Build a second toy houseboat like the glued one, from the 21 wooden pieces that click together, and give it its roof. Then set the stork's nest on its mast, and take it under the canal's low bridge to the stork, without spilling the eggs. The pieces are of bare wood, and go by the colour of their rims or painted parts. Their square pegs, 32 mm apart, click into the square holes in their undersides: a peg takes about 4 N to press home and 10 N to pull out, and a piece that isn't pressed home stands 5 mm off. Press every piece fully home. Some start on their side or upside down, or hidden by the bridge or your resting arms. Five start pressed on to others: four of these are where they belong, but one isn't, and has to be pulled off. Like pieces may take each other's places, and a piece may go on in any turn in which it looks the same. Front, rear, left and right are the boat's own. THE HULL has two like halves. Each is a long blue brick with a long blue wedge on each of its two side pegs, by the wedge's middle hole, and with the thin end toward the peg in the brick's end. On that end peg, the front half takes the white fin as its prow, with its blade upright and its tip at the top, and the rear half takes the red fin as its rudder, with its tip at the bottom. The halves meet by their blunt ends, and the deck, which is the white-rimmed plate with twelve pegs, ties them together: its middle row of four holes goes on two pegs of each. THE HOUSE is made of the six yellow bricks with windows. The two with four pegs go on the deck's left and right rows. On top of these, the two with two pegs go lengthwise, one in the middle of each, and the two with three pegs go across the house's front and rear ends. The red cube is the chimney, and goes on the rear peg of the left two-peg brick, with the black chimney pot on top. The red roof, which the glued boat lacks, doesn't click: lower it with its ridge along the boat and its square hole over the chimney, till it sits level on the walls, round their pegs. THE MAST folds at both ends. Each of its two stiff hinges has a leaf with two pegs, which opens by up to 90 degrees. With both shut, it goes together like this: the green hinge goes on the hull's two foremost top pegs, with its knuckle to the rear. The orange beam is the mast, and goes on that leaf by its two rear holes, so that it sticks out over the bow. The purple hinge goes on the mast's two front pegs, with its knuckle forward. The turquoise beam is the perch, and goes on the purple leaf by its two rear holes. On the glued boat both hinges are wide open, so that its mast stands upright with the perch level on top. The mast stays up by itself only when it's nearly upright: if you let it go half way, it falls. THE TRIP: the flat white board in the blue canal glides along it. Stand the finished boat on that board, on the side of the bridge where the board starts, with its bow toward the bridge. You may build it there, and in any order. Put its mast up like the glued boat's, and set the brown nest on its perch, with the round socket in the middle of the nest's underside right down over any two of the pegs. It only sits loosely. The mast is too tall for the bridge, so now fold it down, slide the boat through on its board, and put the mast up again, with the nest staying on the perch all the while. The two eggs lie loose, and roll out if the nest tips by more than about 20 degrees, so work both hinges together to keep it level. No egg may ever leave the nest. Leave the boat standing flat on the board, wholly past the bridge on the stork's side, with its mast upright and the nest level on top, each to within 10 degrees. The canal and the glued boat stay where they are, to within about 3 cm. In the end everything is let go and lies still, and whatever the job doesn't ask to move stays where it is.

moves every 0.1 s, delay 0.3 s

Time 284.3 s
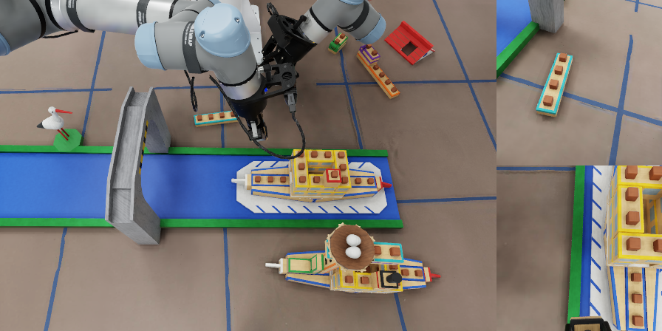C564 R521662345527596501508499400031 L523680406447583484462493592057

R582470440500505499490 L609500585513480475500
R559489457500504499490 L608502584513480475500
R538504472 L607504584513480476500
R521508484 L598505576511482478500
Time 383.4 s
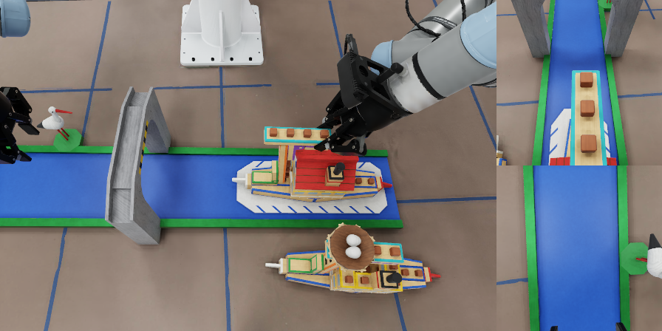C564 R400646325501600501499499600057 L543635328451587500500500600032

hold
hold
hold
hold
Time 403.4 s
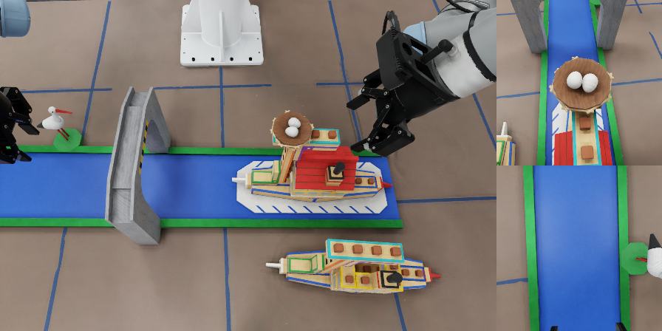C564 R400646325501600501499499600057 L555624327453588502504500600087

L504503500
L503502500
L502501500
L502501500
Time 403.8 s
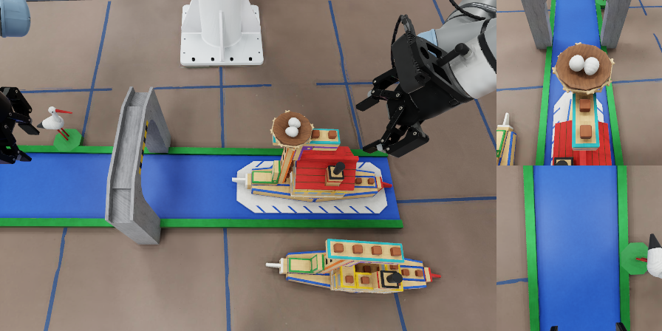C564 R400646325501600501499499600057 L559626328451587500500500600087

L501501500
L501502500
L501502500
L501502500
L501502501
L501502501
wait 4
L493502501500500500470
L487502501500500500470
L475509501500500500470
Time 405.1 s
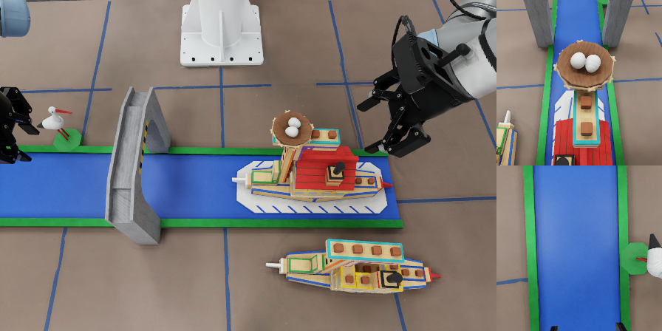C564 R400646325501600501499499600057 L560626328451587500500500600087

L463515500
L463523500500501500484
L466529500
L474527500
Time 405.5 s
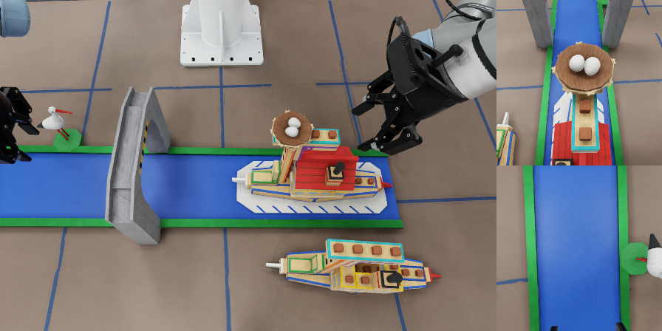C564 R400646325501600501499499600057 L557627328451587500500500600067

L481523500
L487516499
L492510499
L495505499
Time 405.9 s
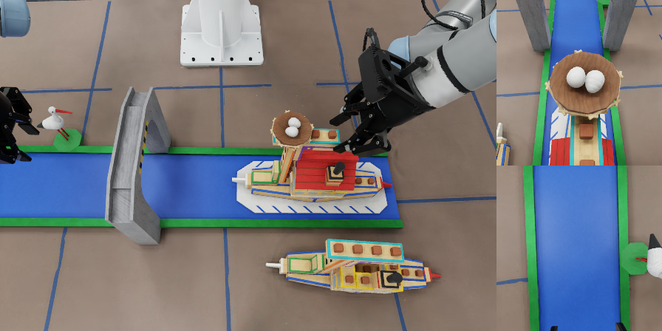C564 R400646325501600501499499600057 L549633328451587500500500600057

L497502499
hold
hold
hold
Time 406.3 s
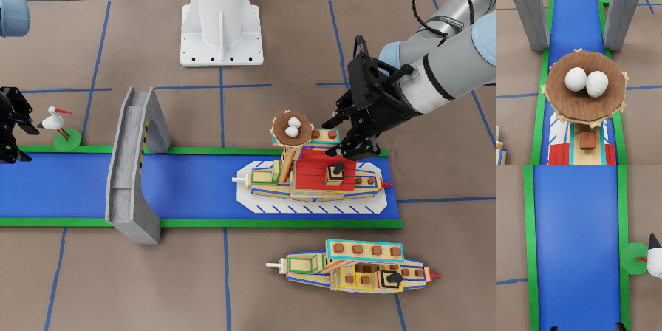C564 R400646325501600501499499600057 L547636328451587500500500600057

L500500499500500500460
L500500500500500500460
L500500500500500500460
hold
L500500500500500500460
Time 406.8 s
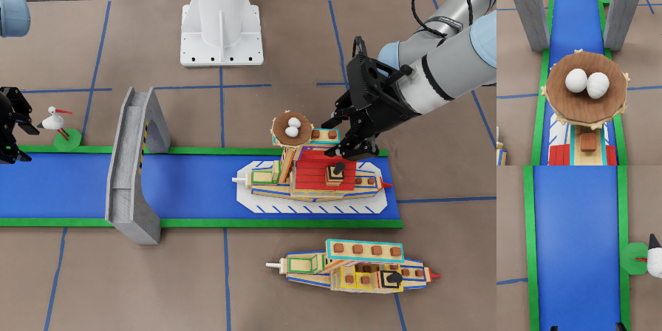C564 R400646325501600501499499600057 L547636328451587500500500600057

L500500500500500500468
L500500500500500500468
L500500500500500500468
hold
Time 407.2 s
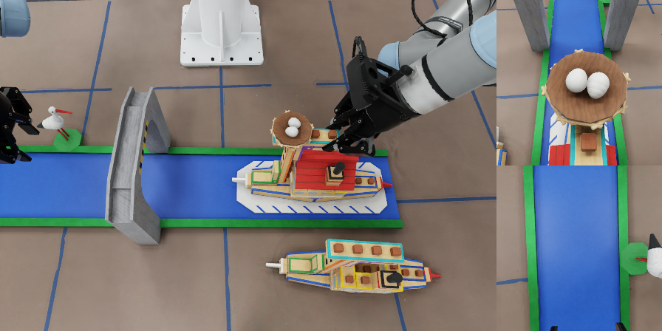C564 R400646325501600501499499600057 L547636328451587500500500600032

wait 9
L494498500
L488496500
L476494500
L466493501
L459494501
L454496501
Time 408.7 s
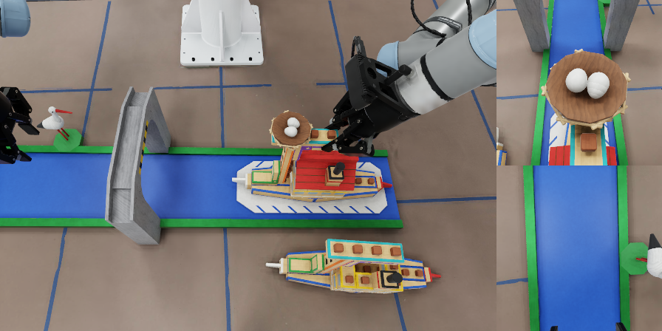C564 R400646325501600501499499600057 L546636328451587500500500600032

L452499501
L451501501
L451505501
L451508501
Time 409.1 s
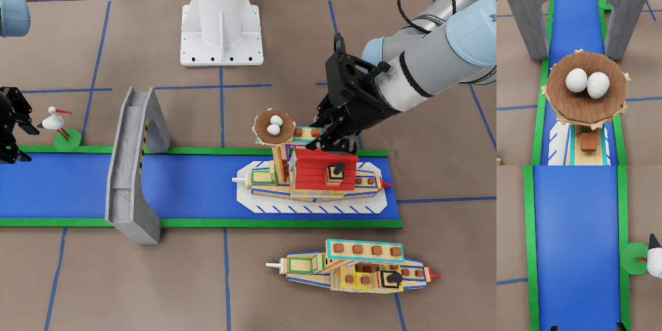C564 R400646325501600501499499600057 L537635328452587500500500600032

L452511501
L452514501
L453518501
L454520502
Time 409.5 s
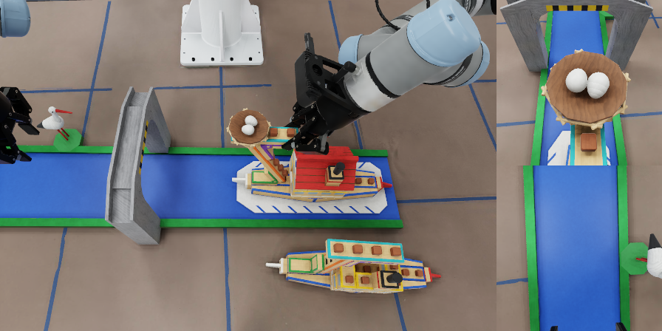C564 R400646325501600501499499600057 L525636328452587500500500600032

L456524502
L458526501
L460529501
L462532501
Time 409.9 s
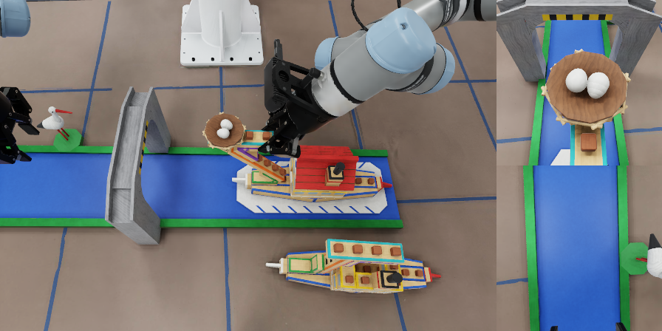C564 R400646325501600501499499600057 L514640328452588500500500600032

L465534501
L467537501
L470539501
L473541501
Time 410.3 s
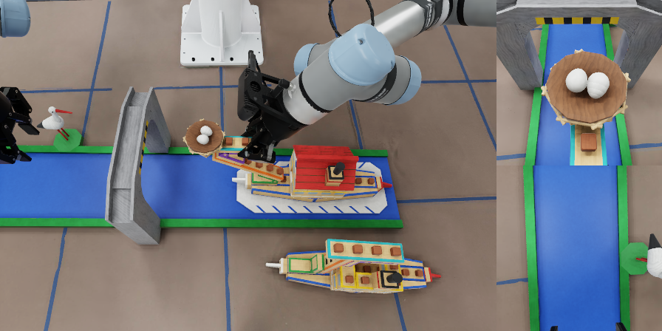C564 R400646325501600501499499600057 L505647328452587500500500600032

L476543501
L478544501
L482540501
L486536501
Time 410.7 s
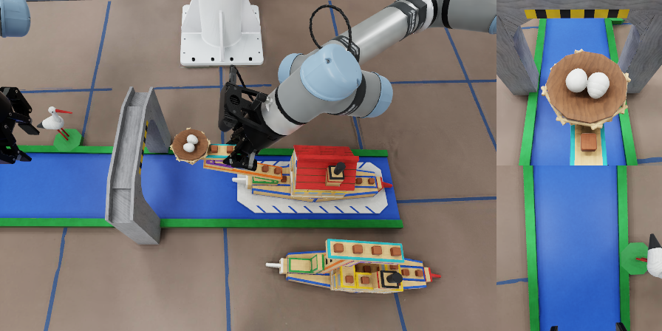C564 R400646325501600501499499600057 L497656328451587500500500600032

L490526501
L494517500
L496509500
L498504500
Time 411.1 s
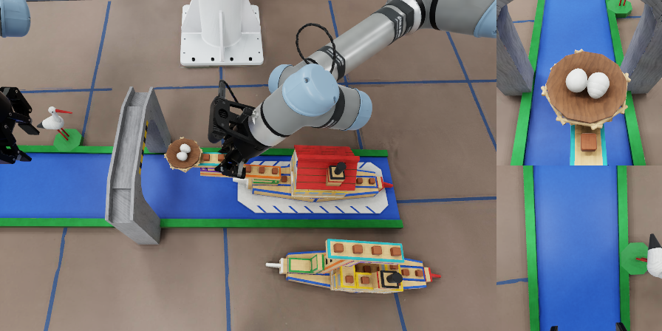C564 R400646325501600501499499600057 L493666328452587500500500600032

L499502500
hold
hold
L499500500500500500526
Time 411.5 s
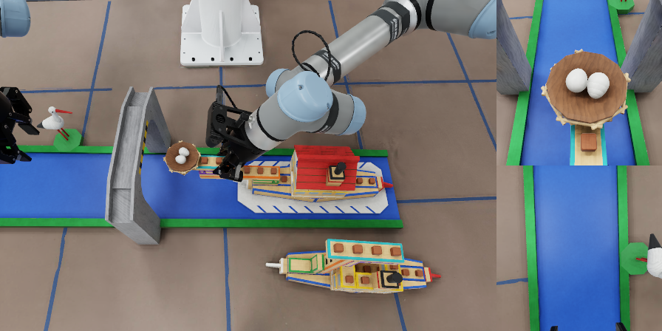C564 R400646325501600501499499600057 L492669328452587500500500600032

L499500500500500500526
L499500500500500500526
L500500500500500500526
L500500500500500500520
